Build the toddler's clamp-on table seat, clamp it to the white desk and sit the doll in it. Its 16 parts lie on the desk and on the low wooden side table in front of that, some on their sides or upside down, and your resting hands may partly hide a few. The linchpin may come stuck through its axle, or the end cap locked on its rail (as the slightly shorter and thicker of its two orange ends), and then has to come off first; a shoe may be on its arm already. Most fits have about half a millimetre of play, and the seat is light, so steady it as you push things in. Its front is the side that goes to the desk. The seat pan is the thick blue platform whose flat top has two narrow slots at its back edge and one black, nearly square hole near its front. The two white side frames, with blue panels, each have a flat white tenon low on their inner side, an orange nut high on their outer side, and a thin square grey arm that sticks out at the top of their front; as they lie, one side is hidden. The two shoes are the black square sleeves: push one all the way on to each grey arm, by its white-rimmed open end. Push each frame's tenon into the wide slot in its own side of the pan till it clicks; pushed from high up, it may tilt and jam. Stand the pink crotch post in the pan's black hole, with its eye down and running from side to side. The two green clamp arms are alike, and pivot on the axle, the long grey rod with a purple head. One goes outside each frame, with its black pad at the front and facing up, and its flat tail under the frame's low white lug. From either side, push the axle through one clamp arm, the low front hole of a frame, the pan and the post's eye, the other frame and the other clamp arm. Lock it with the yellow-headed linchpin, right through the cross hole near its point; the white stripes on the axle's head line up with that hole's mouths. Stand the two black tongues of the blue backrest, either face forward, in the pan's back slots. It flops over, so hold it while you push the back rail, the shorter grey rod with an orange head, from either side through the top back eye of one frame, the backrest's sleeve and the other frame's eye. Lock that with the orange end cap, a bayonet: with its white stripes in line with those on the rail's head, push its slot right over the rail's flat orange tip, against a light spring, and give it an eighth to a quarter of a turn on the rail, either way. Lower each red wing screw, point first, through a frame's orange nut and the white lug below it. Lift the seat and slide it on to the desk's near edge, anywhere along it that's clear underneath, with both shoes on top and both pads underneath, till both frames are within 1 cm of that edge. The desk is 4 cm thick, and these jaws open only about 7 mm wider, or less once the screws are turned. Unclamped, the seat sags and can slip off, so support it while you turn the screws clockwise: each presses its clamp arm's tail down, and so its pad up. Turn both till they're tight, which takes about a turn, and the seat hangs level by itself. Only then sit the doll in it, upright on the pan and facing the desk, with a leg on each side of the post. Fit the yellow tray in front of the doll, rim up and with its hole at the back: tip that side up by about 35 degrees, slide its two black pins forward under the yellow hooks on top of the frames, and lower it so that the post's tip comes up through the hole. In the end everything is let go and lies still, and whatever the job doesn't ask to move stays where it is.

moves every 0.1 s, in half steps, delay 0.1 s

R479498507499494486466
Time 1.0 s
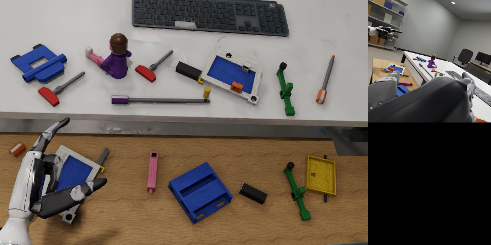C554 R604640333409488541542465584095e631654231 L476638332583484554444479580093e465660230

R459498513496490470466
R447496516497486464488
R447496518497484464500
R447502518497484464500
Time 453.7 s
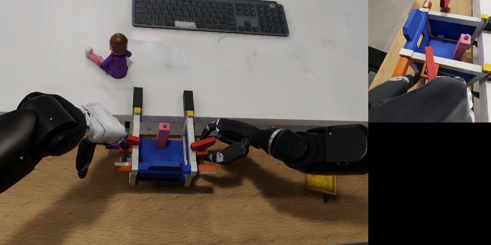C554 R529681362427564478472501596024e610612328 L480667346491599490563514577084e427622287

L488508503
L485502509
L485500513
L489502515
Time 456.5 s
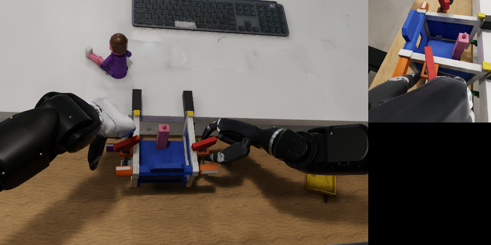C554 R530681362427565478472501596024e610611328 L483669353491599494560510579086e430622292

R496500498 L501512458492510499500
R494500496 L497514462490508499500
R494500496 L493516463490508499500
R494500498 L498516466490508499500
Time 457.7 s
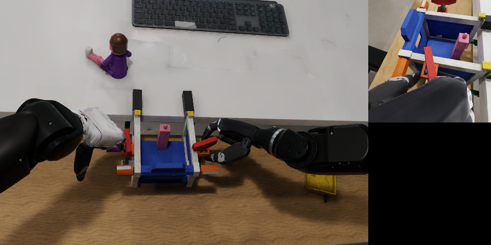C554 R530681362427565478472501596024e610611328 L479670347492599491563513576086e426619287

R496500498 L500502500
R496500498
R494500498
R496500498
R496500498
R494500498
R496500498
R496500496
R496500496
R496500498
hold
R496500498
R496500498 L493500508
R496500498 L489500513
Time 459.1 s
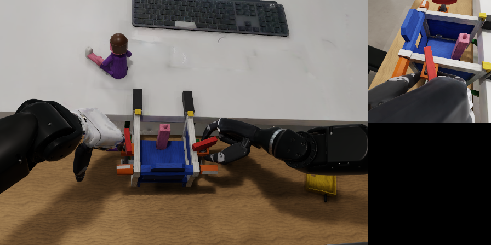C554 R530681362427565478472501596024e610611328 L479670347491599490563513576086e426619287

R496500496 L491500519
R496500498 L496498524
R496500498 L504498524
R496500498 L512496525
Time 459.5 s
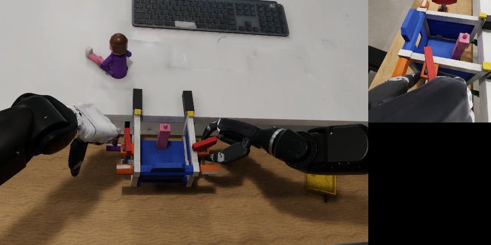C554 R530681362427565478472501596024e610611328 L476671350491599490563513577086e426619289

R496500498 L515498519
R496500496 L515498513
R496500496 L513498509
R496500498 L513498509
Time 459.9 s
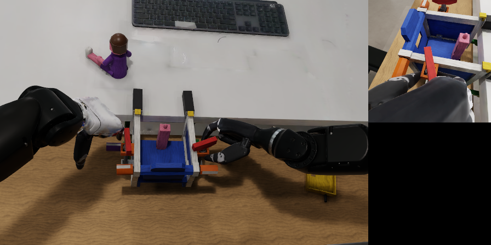C554 R530681362427565478472501596024e610611328 L478671354491599491563513577086e428620291

L516498507
R496500498 L516498505e507494517
R496500498 L516498503e507494515
R496500498 L516496503
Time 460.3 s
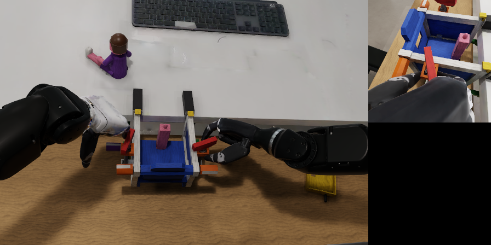C554 R530681362427565478472501596024e610611328 L481671355491599491563513576086e430620293

R496500498 L516496501
R496500498 L516498497
R496500496 L515500493
R496500498 L517500491
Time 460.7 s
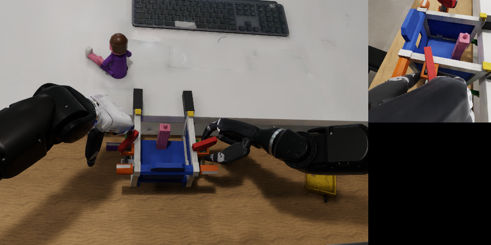C554 R530681362427565478472501596024e610611328 L483671355492599491563512577086e431620295

R496500498 L515500493
R496500498 L510500495
R496500498 L508500497
R496500496 L508500497
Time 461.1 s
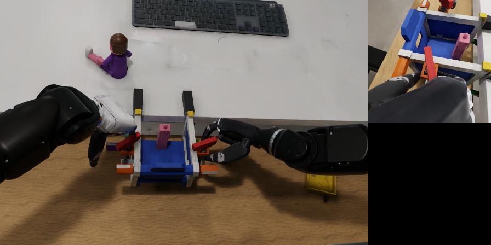C554 R530681362427565478472501596024e610611328 L484671355491599491563512577086e431620295

R496498496 L506500496
L506500496
L506500496
L506500496
L504500498
